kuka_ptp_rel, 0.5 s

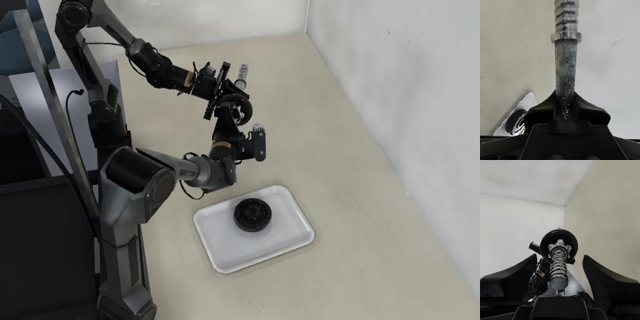R joints 42 100 -49 -42 -43 114, 292 86 221, 35 91 -23, -1 -24 -97, 84. L joints -11 81 -20 16 -40 -112, 347 192 192, 88 -36 -32, 36 7 93, 22. Camera 98 -745 994, 17 66 -73, 97 -25 0

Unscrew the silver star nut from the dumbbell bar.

R: PTP_REL {A1 1.61, A2 2.51, A3 -2.92, A4 2.21, A5 1.48, A6 0.12}
R: GRIP(83.7)
L: GRIP(0.0)
